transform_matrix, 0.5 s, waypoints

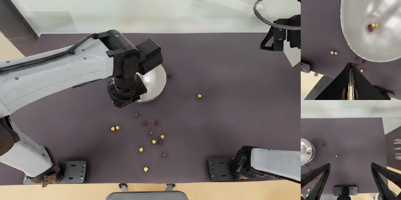R 279 -357 310, 47 0 -88, 0 -100 0, 98. L 209 61 129, 5 4 -100, 46 -89 -1, 7. Camera -33 -2 617, 45 -2 -89, -2 -100 1
right matrix: 0.883 -0.001 0.469 0.279 -0.002 -1.000 0.003 -0.357 0.469 -0.003 -0.883 0.310; gripper: 0.098
left matrix: 0.885 0.462 0.055 0.209 0.461 -0.887 0.043 0.061 0.069 -0.013 -0.998 0.129; gripper: 0.007

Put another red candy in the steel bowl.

right matrix: 0.882 0.000 0.471 0.279 -0.002 -1.000 0.002 -0.357 0.471 -0.003 -0.882 0.311
left matrix: 0.884 0.452 0.118 0.282 0.446 -0.892 0.078 0.041 0.140 -0.016 -0.990 0.121
